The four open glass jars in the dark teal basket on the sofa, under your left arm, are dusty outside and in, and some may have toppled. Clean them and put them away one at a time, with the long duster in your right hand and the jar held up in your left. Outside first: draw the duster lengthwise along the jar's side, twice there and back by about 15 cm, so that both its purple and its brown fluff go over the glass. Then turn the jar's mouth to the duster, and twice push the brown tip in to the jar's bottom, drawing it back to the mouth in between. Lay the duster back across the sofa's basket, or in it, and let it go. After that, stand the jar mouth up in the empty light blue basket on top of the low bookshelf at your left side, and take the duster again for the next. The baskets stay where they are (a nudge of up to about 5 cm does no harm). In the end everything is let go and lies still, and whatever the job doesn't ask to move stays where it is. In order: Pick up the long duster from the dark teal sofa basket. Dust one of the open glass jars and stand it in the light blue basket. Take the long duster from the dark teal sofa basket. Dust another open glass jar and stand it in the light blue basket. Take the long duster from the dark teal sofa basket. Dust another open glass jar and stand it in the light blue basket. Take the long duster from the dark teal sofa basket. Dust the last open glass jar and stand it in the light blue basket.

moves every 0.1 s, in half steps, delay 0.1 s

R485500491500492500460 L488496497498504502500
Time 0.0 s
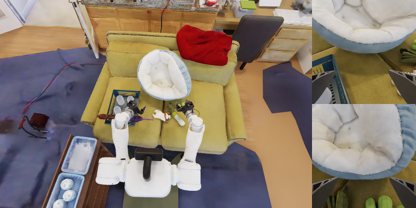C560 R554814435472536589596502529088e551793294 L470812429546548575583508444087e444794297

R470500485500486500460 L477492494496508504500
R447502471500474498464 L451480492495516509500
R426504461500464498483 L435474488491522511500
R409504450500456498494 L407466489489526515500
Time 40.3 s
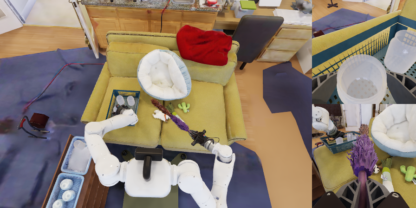C560 R560799362434537565570500571006e581772240 L413831427445562557573502569064e404744340

L516428501500534524490
L516446499499540530490
L520460494495542535490
Re508490495 L518458494497542534490
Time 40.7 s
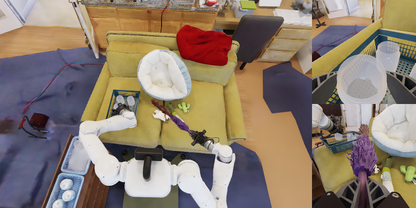C560 R560799362434537565570500571006e581772240 L416819427450553569586518548064e399737339

R483500508500498500496e510494503 L520458494497544532490
R465502515500496500496 L520460494497544532490
R433500534500492500496 L518458494497542532490
R410500550502488500496 L520458494497542532490
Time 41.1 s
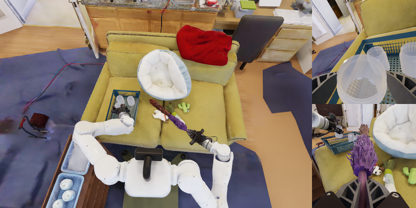C560 R556799364433538564569500572006e582772242 L421812426463545581590540519064e393732336

R387496559502484500496 L518456494497542532490
R377498564500484500496 L518456494497542532490
R372494568502482500496 L516456497499540532490
R370494568502484500496 L516458497499540530490e461476451
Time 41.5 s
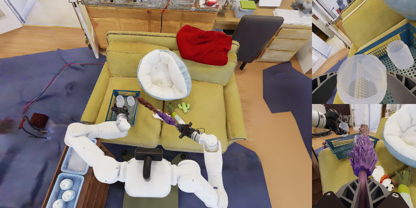C560 R534800376427538557562500579006e585777255 L426805424480541589578561490064e387725330

R372494570502484500496e480540610 L514462497498536526490e463480449
R372492570504484502496 L510464495498530524490
R383490561504486502496 L508470497500522518490
R394492548502490502496 L506474501501516512490
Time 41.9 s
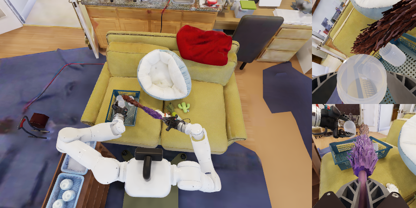C560 R509800389422538549553500585006e582784275 L429799423495541591560574470064e381721321

R414494530 L502484502503508506490
R427496517 L498488502
R443498509 L500494502
R450496507 L500492504
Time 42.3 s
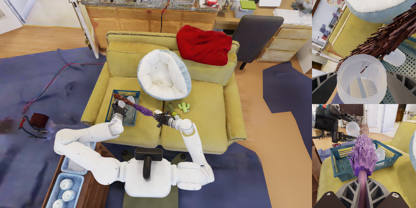C560 R492800394420537547551499586006e575787285 L429797423499540591555576467064e380719319

R472496505 L502492504
R486498499 L502494504
R494500499 L502494504
R494500499 L502494504
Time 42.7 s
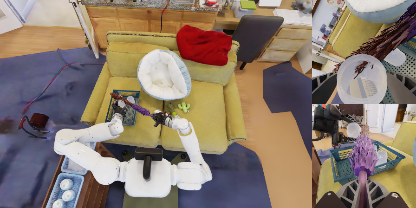C560 R488799395420537547551499586005e573788287 L429797423499540591555576467064e380719319

R494500499 L500492504
R494498499 L500492504
R496498498 L500494502
L500494502
L500494502
L500494502
L500494504
L500494502
L500496502
L500496502
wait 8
R489500509
R475500516
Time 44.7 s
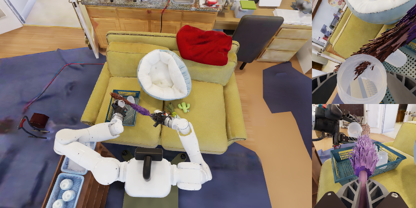C560 R487799395420537547551499586005e572788288 L429796423499540592555577468064e380719319

R447500533
R426500547
R407496559
R398496568
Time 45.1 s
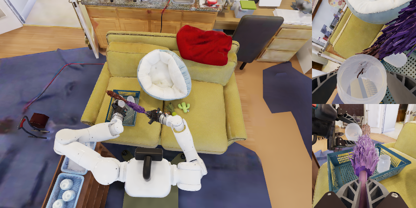C560 R476800402420537547550500586005e564789296 L429796423499539592555577468064e380719319

R403496563
R415496558
R437496540
R456496526
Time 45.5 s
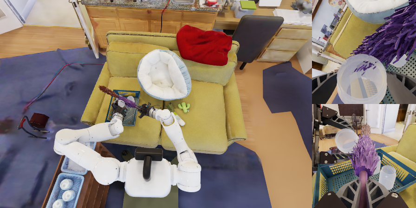C560 R458800414420537547551500586005e552788309 L429796423499539592555577468064e380719319

R490498505
R515496489
R551498467
R574500453
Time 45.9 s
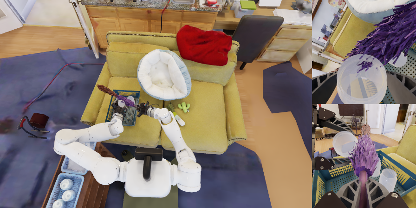C560 R458799414420537547551499586005e552787309 L429796423499540592555577468064e380719319

R593502439
R604502434
R601506439
R592506447
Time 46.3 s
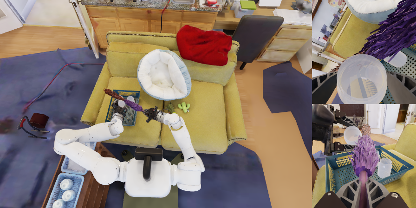C560 R475798402419537547550499587005e564789297 L429796423499540592555577468064e380719319

R567504464
R546504476
R510502497
R485502511
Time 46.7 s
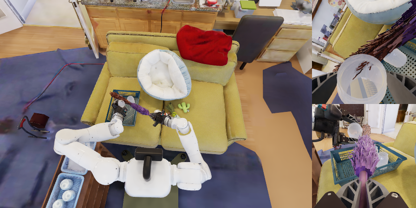C560 R487799395420537547550499586005e571788289 L429796423499540592555577468064e380719319

R451500533
R428500547
R407498561e426506569
R398496568
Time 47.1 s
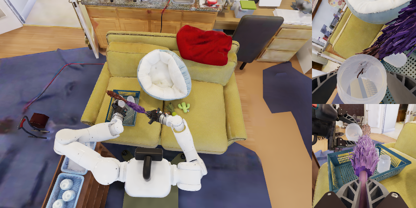C560 R476800402420537547550500586005e564789296 L429796423499540592555577468064e380719319

R404494565
R413496558
R438496542
R456496526
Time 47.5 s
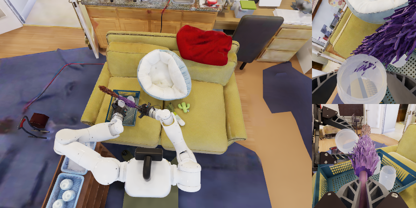C560 R458800414420537547551500586005e551788308 L429796423499539592555577468064e380719319

R492496505
R517498486
R553498467
R576502451
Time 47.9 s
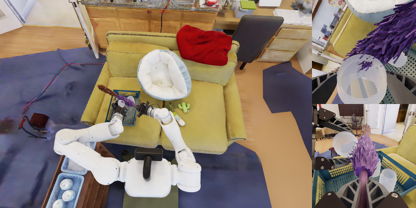C560 R458799414420537547551499586005e551788309 L429796423499540592555577468064e380719319

R597502439
R608504432
R616504431
R616506433
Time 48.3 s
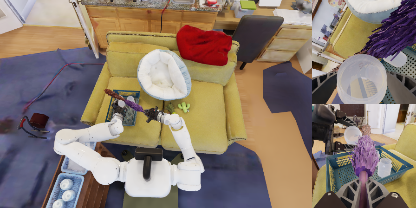C560 R477798401419536547550500587005e564789295 L429796423499540592556577468064e380719319

R619506435 L500500500503500506490
R621506437 L500500500507500513490
R621506439 L500504500515500527490
R621508441e543472418 L500508498520500538490
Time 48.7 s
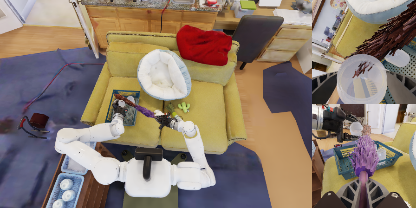C560 R500798388419536547550499587005e578786278 L429795424496535594550582472064e382720322

R623508440e533470419 L502514496524500546490
R623506440 L503518494527500550490
R586502428 L503522494523500548490e533570531
R551500417 L503520494520500542490e521574512
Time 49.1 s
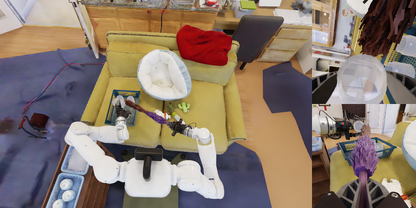C560 R521798375419536546549499587005e584780263 L430795424488513598520597489064e390727332

R518498430 L495516494515498529490
R508498453 L498514496510500519490
R504498480 L498506498505500510490
R506500495 L498504498e495512492
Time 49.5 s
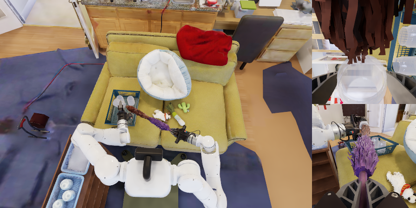C560 R525797363419537546550500587005e584776250 L430797423486501599502600499064e393736334

R506502503 Le493510491
R506502503 L492502499
R506502503 L494502499
R504502504 L496500500
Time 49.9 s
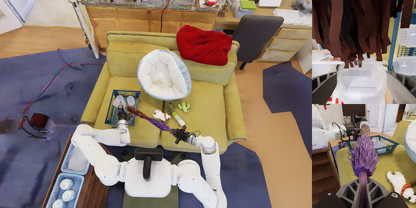C560 R525797362419537546550500587005e583776249 L430797423486500599501600500064e393738334

R504502504
R504500502
R504500502
R504500502
R504502504
R504500504
R502500502
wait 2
R502500502
R502500502
R502502502
hold
R489500509
R475498516
R446496529
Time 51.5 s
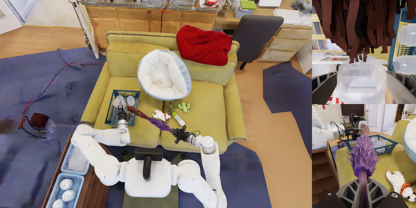C560 R524798363420537547551500586005e583776250 L430797423486500599501600500064e392738333

R427496541
R414494546
R412492548
R420492546
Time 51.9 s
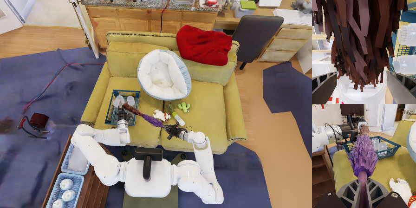C560 R510798371420537547551500586005e582781259 L430797423486500599501600500064e392738333

R429494541
R448496529
R464496519
R483498512
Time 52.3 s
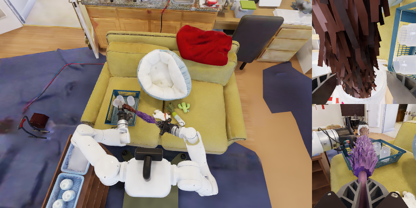C560 R498797378420537547551500586005e578786269 L429798423486501599501600500064e392738333

R495498507
R514500495 L506500499
R527500485 L506500499
R557500469
